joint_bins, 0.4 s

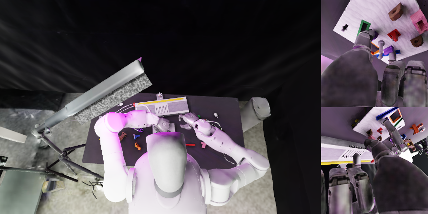R joints 49 -61 24 115 -101 8 -21, 406 -103 123, 6 37 -93, -99 -12 -11, 25, tips -43 -79 197, -42 -111 197, -26 -79 97, -5 -80 91, 14 -85 82. L joints 104 -18 -51 84 -115 -27 24, 362 19 40, 0 -1 -100, 4 -100 1, 54, tips -48 71 195, -49 139 196, -22 83 95, -3 85 90, 15 90 78. Camera 7 29 1301, 40 1 -91, 1 -100 -1

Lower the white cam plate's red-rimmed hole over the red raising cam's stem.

128 128 128 128 128 128 128 70 128 128 128 128 128 128 128 128 128 128 128 128 128 128 128 125 129 128 125 127 127 127 29 128 128 128 128 128 128 128 128 128 128 128 128 128 128 128
